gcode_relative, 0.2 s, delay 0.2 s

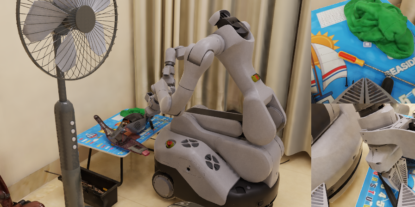R 445 -130 162, -25 57 -78, 91 41 1, 119. L 538 -47 25, 56 -21 -80, -34 -94 1, 0. Camera -689 1515 875, 56 -76 -34, -81 -59 0

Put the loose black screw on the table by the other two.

T2 G91 G1 X0.7 Y0.2 Z-1.0 A-0.1 B-0.1 C0.1 S13.7
